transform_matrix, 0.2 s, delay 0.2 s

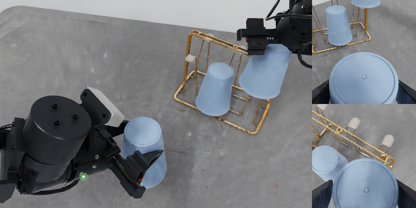R 465 -196 250, 54 11 -83, 20 -98 0, 63. L 241 0 212, 68 -55 -48, -63 -78 0, 64. Camera -27 -81 622, 64 14 -76, 22 -98 0
right matrix: 0.818 0.197 0.540 0.465 0.165 -0.980 0.109 -0.196 0.551 0.000 -0.834 0.250; gripper: 0.063
left matrix: 0.380 -0.626 0.681 0.241 -0.301 -0.780 -0.549 0.000 0.875 0.003 -0.484 0.212; gripper: 0.064

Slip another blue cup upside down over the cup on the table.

right matrix: 0.818 0.197 0.540 0.465 0.165 -0.980 0.109 -0.196 0.550 0.000 -0.835 0.250; gripper: 0.048
left matrix: 0.372 -0.602 0.707 0.235 -0.282 -0.799 -0.532 0.004 0.884 -0.001 -0.467 0.167; gripper: 0.048
